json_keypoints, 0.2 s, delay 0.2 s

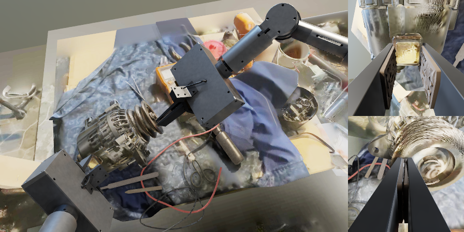R 465 135 136, -12 75 -66, 99 15 -1, 0. L 413 309 112, 70 -11 -70, -69 -37 -63, 20. Camera 196 187 647, 47 -13 -87, -26 -97 0
{"right": {"points": [479.5, 45.9, 215.2, 455.3, 133.8, 136.6, 475.1, 136.8, 136.4]}, "left": {"points": [328.5, 322.0, 196.9, 399.0, 301.3, 100.0, 426.4, 316.1, 124.9]}}

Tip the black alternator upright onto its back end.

{"right": {"points": [479.1, 52.0, 209.9, 454.0, 140.9, 132.6, 473.8, 144.0, 132.4]}, "left": {"points": [328.4, 322.4, 196.7, 405.7, 305.5, 106.0, 419.4, 313.0, 118.5]}}
